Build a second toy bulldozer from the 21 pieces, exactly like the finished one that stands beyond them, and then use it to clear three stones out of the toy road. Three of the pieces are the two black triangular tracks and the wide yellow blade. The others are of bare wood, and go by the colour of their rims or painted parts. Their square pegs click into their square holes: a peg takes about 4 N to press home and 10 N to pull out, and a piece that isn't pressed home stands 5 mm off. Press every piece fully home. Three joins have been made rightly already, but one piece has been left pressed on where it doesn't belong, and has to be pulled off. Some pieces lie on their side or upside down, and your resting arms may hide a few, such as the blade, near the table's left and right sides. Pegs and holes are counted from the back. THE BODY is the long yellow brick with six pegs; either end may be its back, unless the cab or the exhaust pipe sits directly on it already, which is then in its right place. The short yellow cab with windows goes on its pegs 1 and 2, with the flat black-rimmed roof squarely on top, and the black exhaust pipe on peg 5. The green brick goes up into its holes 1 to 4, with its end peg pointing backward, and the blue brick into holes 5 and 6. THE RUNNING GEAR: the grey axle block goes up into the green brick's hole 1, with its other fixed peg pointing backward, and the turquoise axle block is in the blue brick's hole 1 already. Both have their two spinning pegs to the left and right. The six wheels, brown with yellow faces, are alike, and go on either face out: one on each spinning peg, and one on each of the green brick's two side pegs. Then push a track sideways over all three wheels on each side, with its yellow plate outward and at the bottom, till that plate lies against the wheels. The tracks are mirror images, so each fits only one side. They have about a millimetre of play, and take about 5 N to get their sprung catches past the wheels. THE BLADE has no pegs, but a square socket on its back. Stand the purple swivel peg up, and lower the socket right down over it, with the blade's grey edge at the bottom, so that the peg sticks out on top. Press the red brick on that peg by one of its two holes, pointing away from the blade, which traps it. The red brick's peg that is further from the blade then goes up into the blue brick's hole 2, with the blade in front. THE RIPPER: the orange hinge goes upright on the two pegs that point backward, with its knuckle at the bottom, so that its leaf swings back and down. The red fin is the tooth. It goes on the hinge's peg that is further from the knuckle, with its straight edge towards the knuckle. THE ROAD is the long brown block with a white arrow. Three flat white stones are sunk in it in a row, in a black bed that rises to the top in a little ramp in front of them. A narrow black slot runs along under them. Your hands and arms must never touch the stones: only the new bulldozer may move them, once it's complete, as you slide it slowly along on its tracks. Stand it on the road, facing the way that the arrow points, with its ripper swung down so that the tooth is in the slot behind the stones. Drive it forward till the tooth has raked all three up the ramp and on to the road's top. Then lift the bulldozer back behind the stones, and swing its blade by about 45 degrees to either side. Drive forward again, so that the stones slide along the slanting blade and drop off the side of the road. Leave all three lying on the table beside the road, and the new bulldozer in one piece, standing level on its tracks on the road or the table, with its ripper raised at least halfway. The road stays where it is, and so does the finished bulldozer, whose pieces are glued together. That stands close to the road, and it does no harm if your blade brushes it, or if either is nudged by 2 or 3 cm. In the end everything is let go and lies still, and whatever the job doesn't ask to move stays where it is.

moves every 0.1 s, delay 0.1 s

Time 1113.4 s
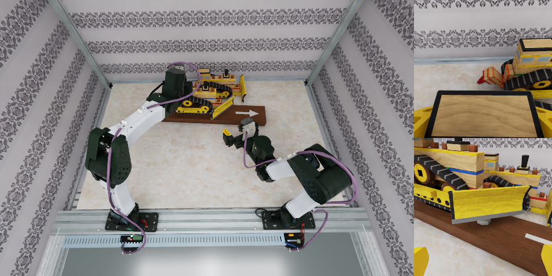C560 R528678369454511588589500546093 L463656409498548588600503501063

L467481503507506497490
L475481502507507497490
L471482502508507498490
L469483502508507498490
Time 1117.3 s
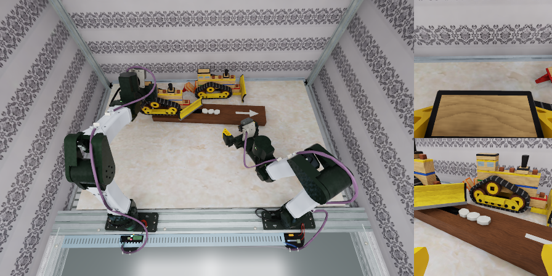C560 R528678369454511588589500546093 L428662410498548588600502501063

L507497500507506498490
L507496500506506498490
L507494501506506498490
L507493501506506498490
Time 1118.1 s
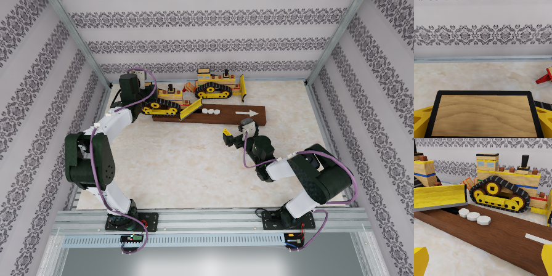C560 R528678369454511588589500546093 L428662410498547588600502501063

L507494500505506498490
L507495500505506499490
L507495500505506499490
L507495500505506498490
L507495500505506498490
L508496500506508498490
L510497499507510497490
L511498499508511497490
L511498498508512496490
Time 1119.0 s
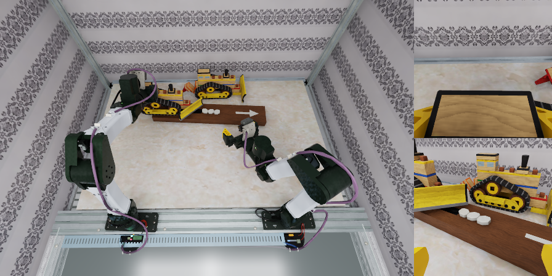C560 R528678369454511588589500546093 L428663410500546589600501500063

L509495499508511497490
L507492500508510497490
L505492501508508498490
L505494501508507498490
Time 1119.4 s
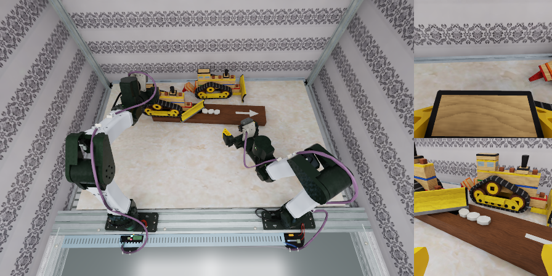C560 R528678369454511588589500546093 L430664410504545589600499496063

L505497500507507499490
L505500499506507499490
L505501499505507499490
L505501499505507499490
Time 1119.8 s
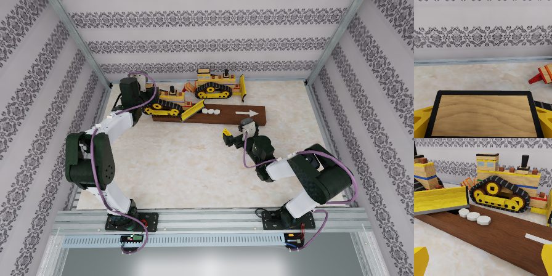C560 R528678369454511588589500546093 L430665410504543590600499496063

L504502499504507499490
L505505499503507499490
L505505499503507499490
L504507498502507498490
L504510497501507498490
L505510497501507498490
L505510497501507499490
L505509497501507499490
L505510497501507499490
L505509497501507499490
L505510497501507499490
L505510497501507499490
L505509497501507499490
L505510497501507499490
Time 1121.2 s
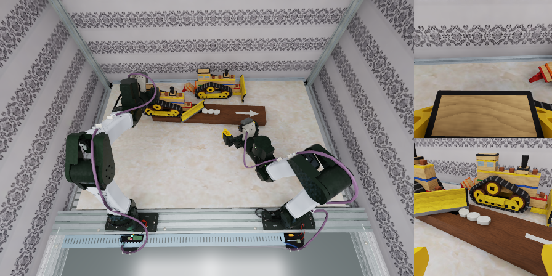C560 R528678369454511588589500546093 L430665410504543590600499496063

L505505498502507499490
L506501499503506498490
L506501499503507499530
L506501499503506499530
L506502499503506499526
L504520494495506500500
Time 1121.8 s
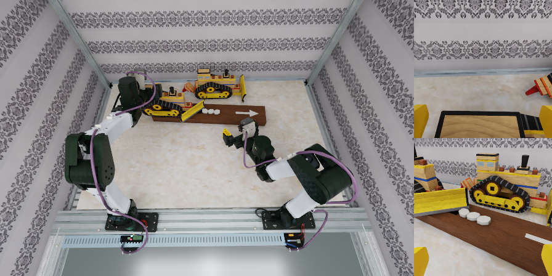C560 R528678369454511588589500546093 L430655412505530595600498496092

L504540491488506501500
L504551490484506502500
L504553489483506502500
L503554489483506502500
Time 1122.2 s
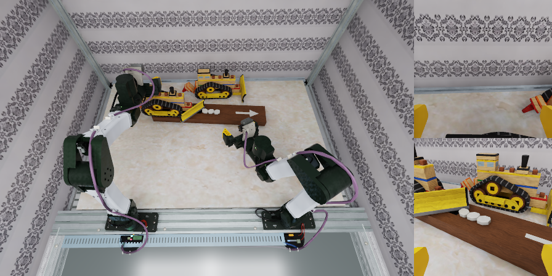C560 R528678369454511588589500546093 L430651413505525597600497495092

L503554489483506503500
L503551482483506503500
L503548475483506503500
L502543462482506502500
L500544451480506502500
L501555458478506502500
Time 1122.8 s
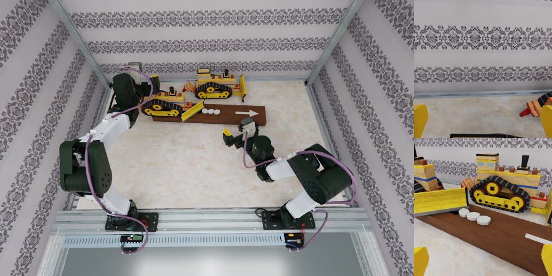C560 R528678369454511588589500546093 L430643407506520598600497495092

L501568470475506502500
L501582482473505503500
L500591486471505503500
L500590486471505503500
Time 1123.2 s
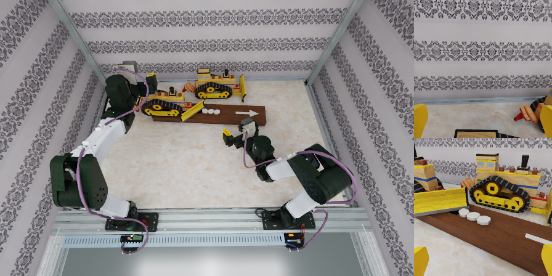C560 R528678369454511588589500546093 L430638403506516598600496494092

L500588486472505503500
L500587487472505503500
L500587487472505503500
L500586487472505503500
L500586487472505503500
L500586487472505503500
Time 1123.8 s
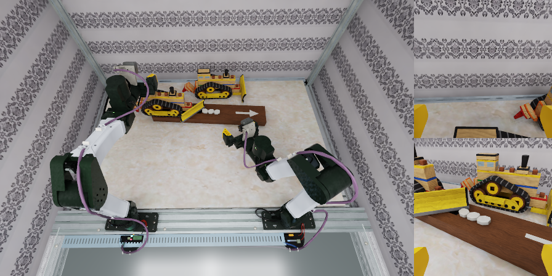C560 R528678369454511588589500546093 L430638403506517598600496494092

L500585487473505503500
L500585487473505503500
L500580488474505503500
L500500500500500500500
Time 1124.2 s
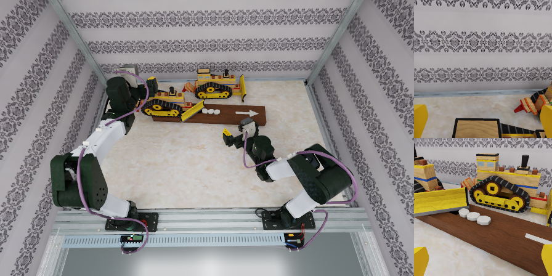C560 R528678369454511588589500546093 L430642402507521598600496493092

L500500500
L500503500
L500513498495501501500
L501524498491501502500
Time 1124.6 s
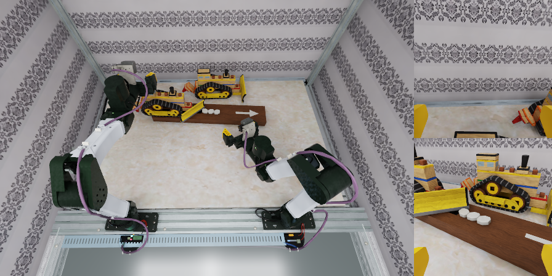C560 R528678369454511588589500546093 L430635403507512599600495493092

L501528498490501502500
L501530498489501503500
L501531498489501503500
L501531498489501503500
L501531498489501503500
L501531497489501503500
L499530503486502500473
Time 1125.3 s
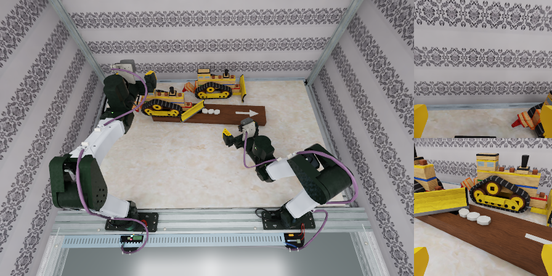C560 R528678369454511588589500546093 L430635403507512599600494493092

L497528508483502497473
L494527514477502493486
L490536519471503490500
L489553519465503487500
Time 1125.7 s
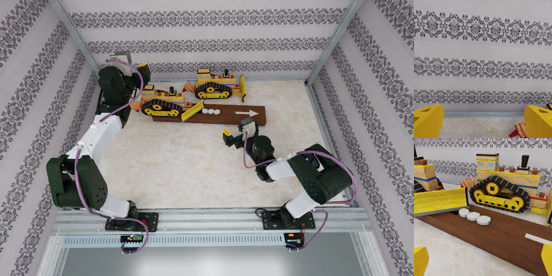C560 R528678369454511588589500546093 L428623406507510599599489494066

L490567515460504485500
L496573507463504488500
L497576504464504487500
L500574499469504490500
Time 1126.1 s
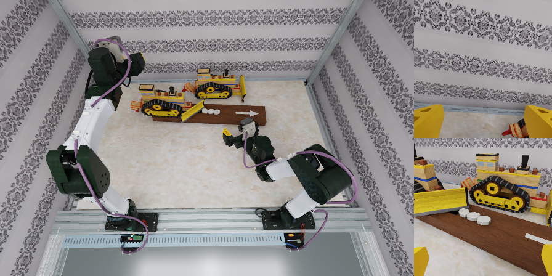C560 R528678369454511588589500546093 L424624411510525596597476496066

L497572502468504488500
L494575503467503485500
L491576504465502482500
L494573499469502486500
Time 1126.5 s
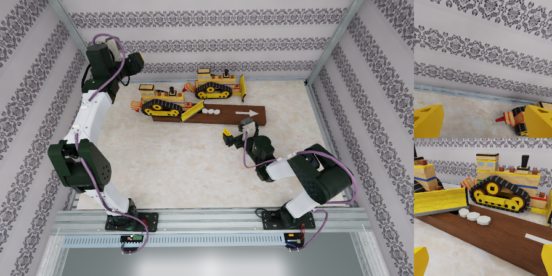C560 R528678369454511588589500546093 L422629415514536592594465500066

L496576496468502485500
L497575494467502483500
L494574496466501480500
L491577494465499479500
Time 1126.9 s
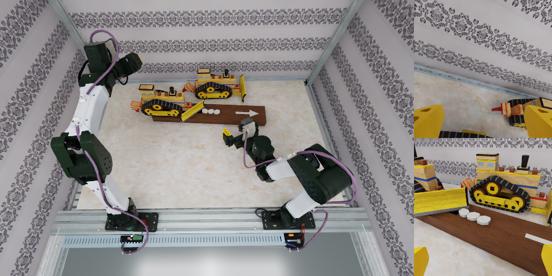C560 R528678369454511588589500546093 L419635417517545588589455505066

L496572489468500483500
L498572486468500482500
L498570485468500481500
L495569485467499479500
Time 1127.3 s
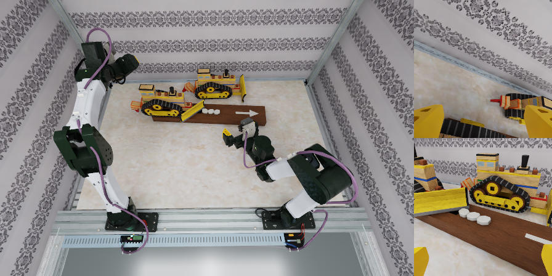C560 R528678369454511588589500546093 L416643418522555581581443516066

L493573483465498477500
L495574480464497476500
L497573477464497475500
L499570475464496475500
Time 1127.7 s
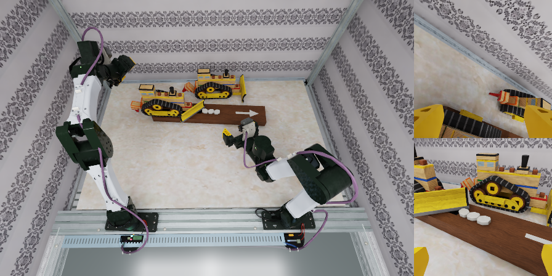C560 R528678369454511588589500546093 L411650419527562573569434530066

L499567473464496474500
L499565472465495474500
L500565470465495473500
L501567468464495473500
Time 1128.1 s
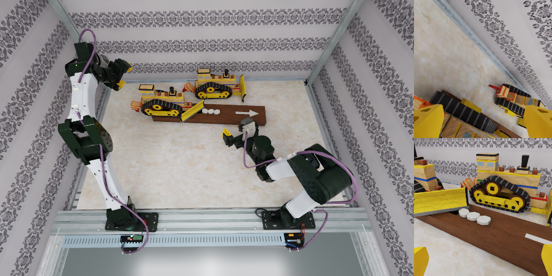C560 R528678369454511588589500546093 L407656417534568565554429545066

L502567469464494472500
L502571468465494472500
L503575467465493471500
L506564469470496476500
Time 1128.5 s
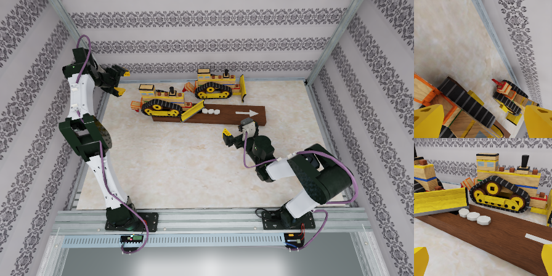C560 R528678369454511588589500546093 L404665415541571558538429560066

L507566469470496476500
L509568468470496476500
L510564469472498479500
L509563469472498480500
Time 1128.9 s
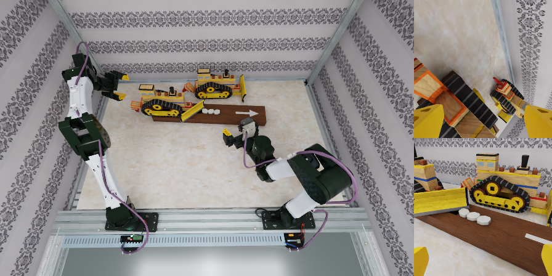C560 R528678369454511588589500546093 L403671413546571554526431568066

L509560469473498480500
L509559468473498480500
L509558467473498480500
L510558467474498481500
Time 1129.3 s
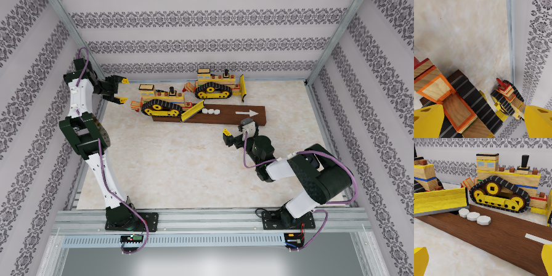C560 R528678369454511588589500546093 L402675413548571552520434572066

L511555467475499482500
L512553468475499482500
L511550469476499482500
L511551468476499482500
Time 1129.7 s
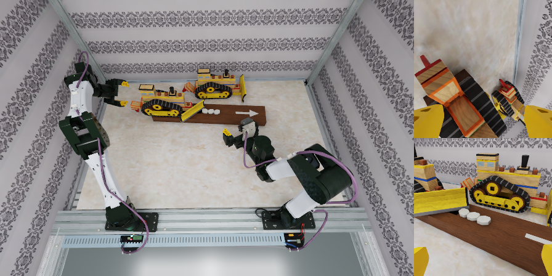C560 R528678369454511588589500546093 L401679412550571550515436575066

L511550468476499482500
L512547468477500483500
L513546469478500484500
L514545469478501485500
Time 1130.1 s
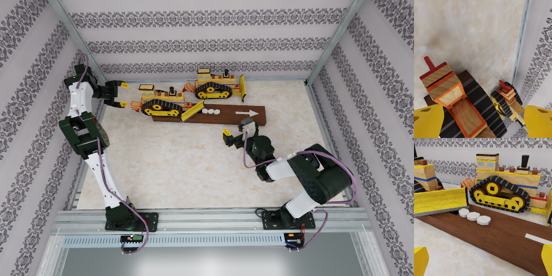C560 R528678369454511588589500546093 L401681412551570549511438577066

L513544469479501485500
L513542469479501485500
L513542469479501486500
L513543469479501486500
L513543469479501486500
L513543469479501486500
L513542470480501486500
L513542470480502486500
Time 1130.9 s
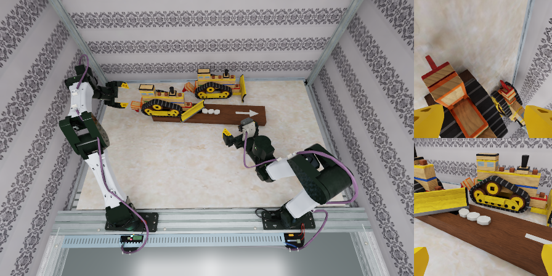C560 R528678369454511588589500546093 L401682411553570548510439578066

L512538472481501487500
L511530474483501489500
L511525475485501490500
L511525475485501490500
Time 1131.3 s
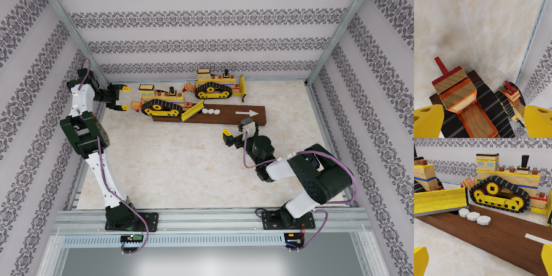C560 R528678369454511588589500546093 L401685410554570546509441580066

L511525475485501490500
L510523476485501490500
L510522476485501490500
L510522476485501490500
L510521477486501490500
L510521477486501490500
L510521477486501490500
L510522477486501491500
L510522477486501491500
L510522477486501491500
L511532473482500489500
L512540471478500489500
L512541470478500489500
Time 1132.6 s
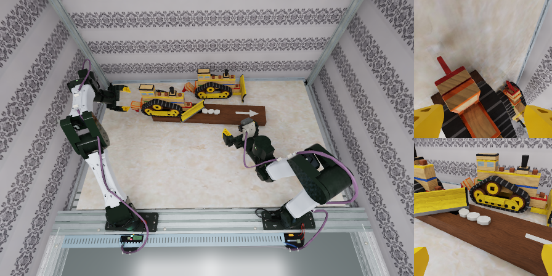C560 R528678369454511588589500546093 L402686410555570545508442581066

L513543470477499488500
L513540469476498489500
L513535469478499490500
L514536468477499490500
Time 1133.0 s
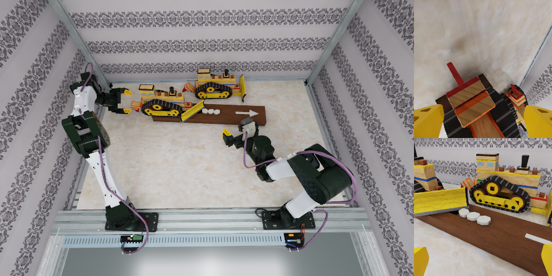C560 R528678369454511588589500546093 L402691409556571542505446584066

L514538468477499490500
L514538467476499490500
L514536468477499491500
L514533469479500491500
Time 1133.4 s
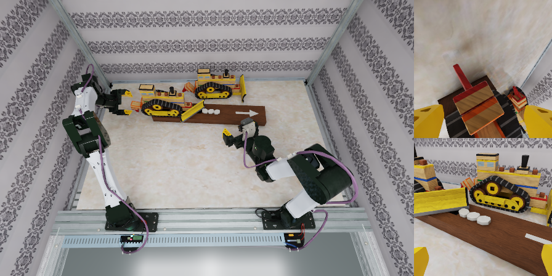C560 R528678369454511588589500546093 L402694408557572540503450586066

L513524472482500493500
L512518473484501493500
L512518473484501493500
L512518474484501493500
L512518474484501493500
L512518474484501493500
L512518474484501493500
L512518474484501493500
L512518474484501493500
L512518474484501493500
L512518474484501494500
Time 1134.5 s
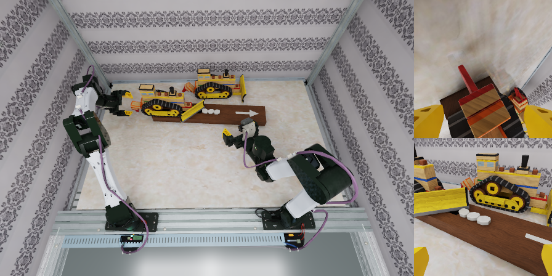C560 R528678369454511588589500546093 L403694407557572539502451587066

L511517476485501494500
L510516478487501494500
L509515480488501495500
L509514481488501495500
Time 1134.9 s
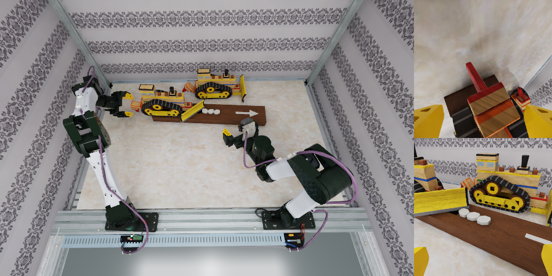C560 R528678369454511588589500546093 L403695406558573537501454589066

L509514481489501495500
L509514481489501495500
L509514482489501495500
L509514482489501495500
L509514482489501495500
L509514482489501495500
L509514482489501495500
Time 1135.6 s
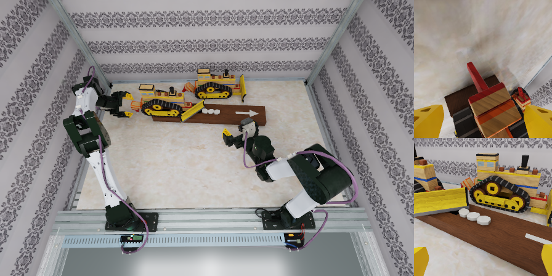C560 R528678369454511588589500546093 L403695405558573536501455589066

L508512483490501496500
L507509485491501496500
L507508485492501497500
L507507485492501497500
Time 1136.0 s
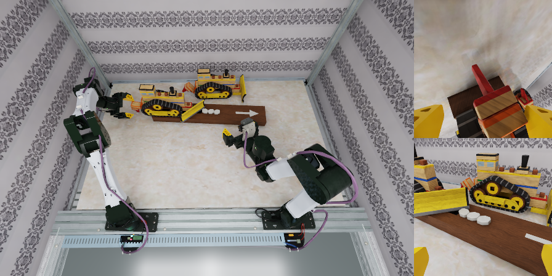C560 R528678369454511588589500546093 L403696405559573535501457590066

L507507486492501497500
L507507486492501497500
L507506486492501497500
L508507487493500497500
L509508488494500498500
L509507490495500499500
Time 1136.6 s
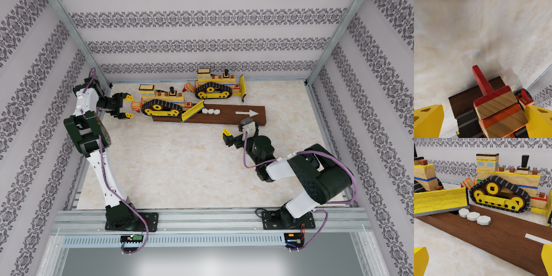C560 R528678369454511588589500546093 L404698403560573533500459591066

L507500495498499501500
L506494500500499502500
L506492501501499503500
L507494501500499503500
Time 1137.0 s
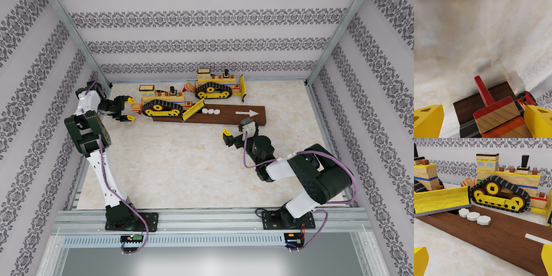C560 R528678369454511588589500546093 L405701403560573533499459591066

L508496501500499503500
L508496500
L508496500
L507493498
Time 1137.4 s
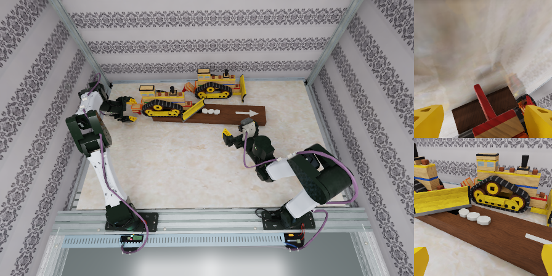C560 R528678369454511588589500546093 L406704404560573533499459591066

L505490499
L504484500
L503478500502500503500
L503478500502500503500
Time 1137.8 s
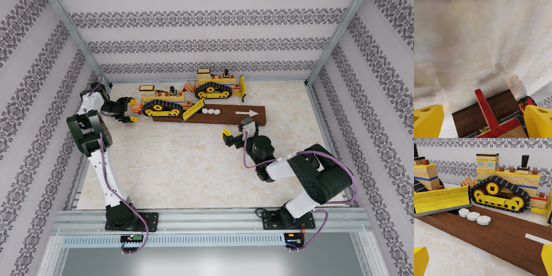C560 R528678369454511588589500546093 L406704404559573533499459591066

L503478500502500503500
L503478500502500503500
L503478500502500503500
L503479500
L502482500
L500489500
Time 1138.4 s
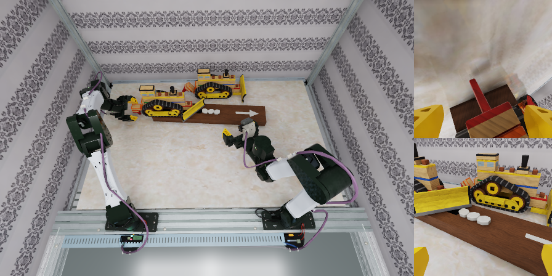C560 R528678369454511588589500546093 L407701405557574534500458591066

L500497499
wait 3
L500500498
L500500498
L500500499501499499500
L499499500502498499500
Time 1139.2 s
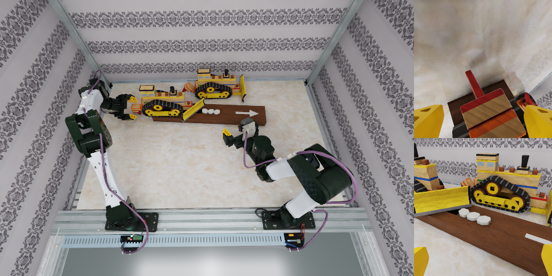C560 R528678369454511588589500546093 L407700404557575534500458591066

L498498502504498500500
L497495506506498501500
L496494508507498501500
L496494508507498501500
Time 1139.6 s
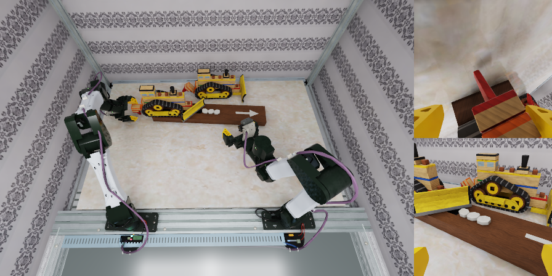C560 R528678369454511588589500546093 L408700403557574535498459591066

L496494508507498501500
L496494508506499501500
L495493509506499501500
L495493510506500501500
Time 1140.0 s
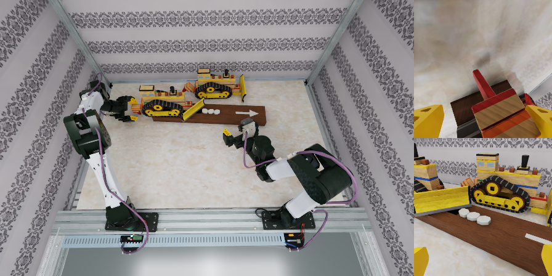C560 R528678369454511588589500546093 L408700403556574536497458591066

L495493510506500501500
L495493510506500501500
L495493510506500501500
L495493510506500501500
L496493510506500501500
L497494508505500501500
L499495506504500500500
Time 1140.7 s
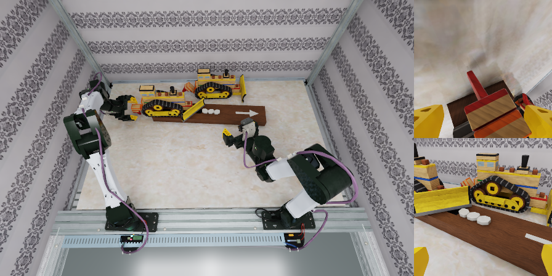C560 R528678369454511588589500546093 L407700404556574538498456590066

L499496504
L500496503
L500496502
L501496502
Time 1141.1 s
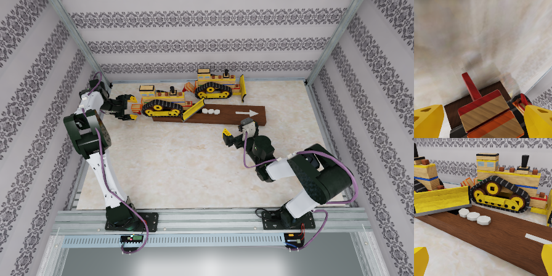C560 R528678369454511588589500546093 L407699405555573539498454589066

L500497502
L500497502
L500497501
L501496502
L501497502
L501497501
L500497501
L500497501
L501497501
L501497501
L501497501
L501497501
L501497501
L501497501
L501497501501500499495
L501497501501500499495
L501497500500500499495
L501497500500500499495
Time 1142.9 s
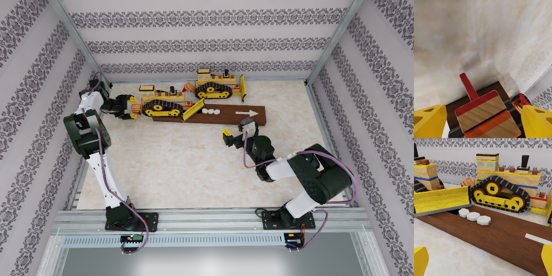C560 R528678369454511588589500546093 L407699405555573540498453588060

L501498500500500499495
L501497500500500499495
L501497500500500499495
L501497500500500499495
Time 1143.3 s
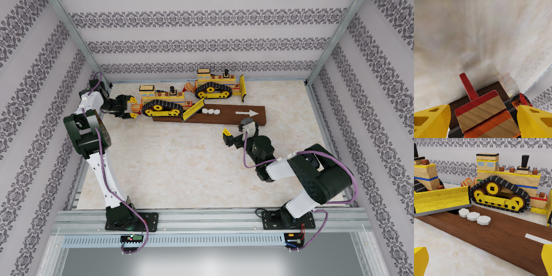C560 R528678369454511588589500546093 L407699405555573540498453588053

L501497500500500499495
L501497500500500499495
L501498500500500499495
L501498500500500500495
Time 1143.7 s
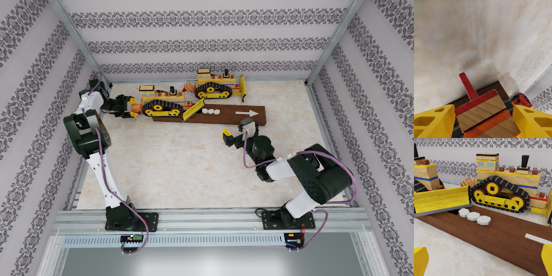C560 R528678369454511588589500546093 L407699406556573540498453588045

L500498500500500500495
L500499500500500500495
L500499499500500500495
L500499499500500500495
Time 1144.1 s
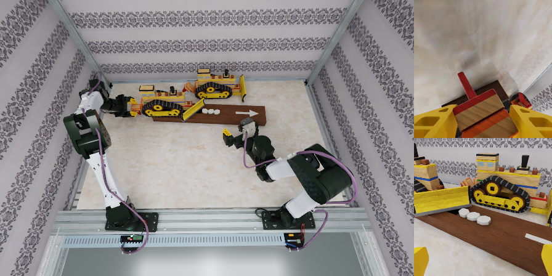C560 R528678369454511588589500546093 L407699406556573540498453588041

L500499499500500500495
L500499499500500500508
hold
hold
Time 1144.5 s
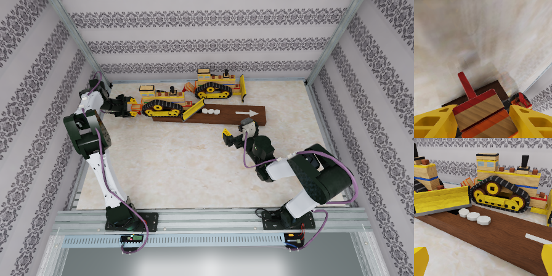C560 R528678369454511588589500546093 L407699406556573540498453588041

hold
L499488503502498505500
L498476506505495510500
L496475506505492515500
L494477507505490517500
L493481510505489518500
